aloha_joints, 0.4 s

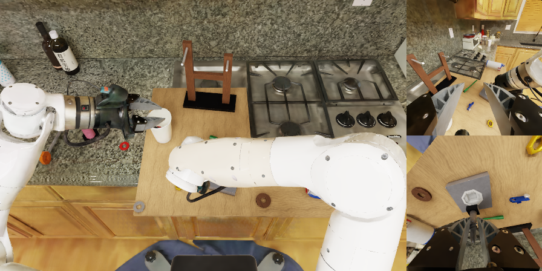R joints 50 -83 -34 -109 25 26 66, 417 -33 110, 44 -25 -86, 52 85 2, 15. L joints 9 -17 -35 -95 -64 41 -64, 452 141 307, 31 -85 -42, -94 -34 0, 38. Camera -3 -2 877, 57 4 -82, 3 -100 -3
[0.160, -0.299, -0.613, -1.658, -1.123, 0.713, -1.108, 0.45, 0.873, -1.451, -0.596, -1.899, 0.441, 0.458, 1.148, 0.17]

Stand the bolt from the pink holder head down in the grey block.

[0.160, -0.299, -0.613, -1.658, -1.123, 0.713, -1.108, 0.47, 0.826, -1.459, -0.612, -1.922, 0.441, 0.512, 1.101, 0.10]
